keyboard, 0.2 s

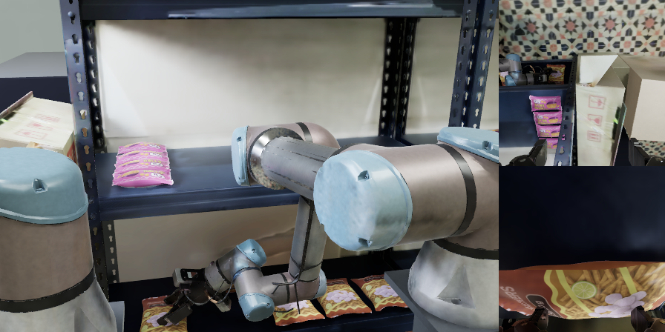R -231 788 1139, -80 60 4, -4 1 -100, 88. L -363 -14 841, -9 89 44, -98 -1 -18, 87. Camera 820, 0 31 95, 100 0 0

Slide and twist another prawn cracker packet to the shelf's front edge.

R> r7
